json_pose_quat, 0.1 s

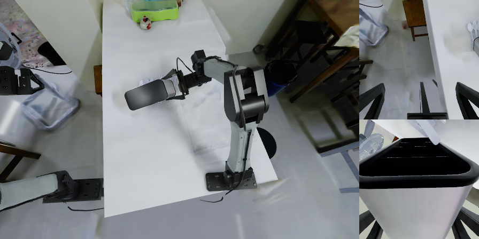R 370 -62 130, -17 95 -27, -81 -28 -51, 82. L 269 350 305, 47 0 -88, 0 -100 1, 98. Camera -49 -80 705, 43 -5 -90, -6 -100 3
{"right": {"position": [0.370, -0.062, 0.130], "rotation": [0.502, -0.726, 0.326, 0.339], "gripper": 0.082}, "left": {"position": [0.269, 0.350, 0.305], "rotation": [0.003, 0.970, 0.002, 0.243], "gripper": 0.098}}

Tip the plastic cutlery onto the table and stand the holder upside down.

{"right": {"position": [0.330, -0.058, 0.167], "rotation": [0.459, -0.700, 0.387, 0.387], "gripper": 0.042}}
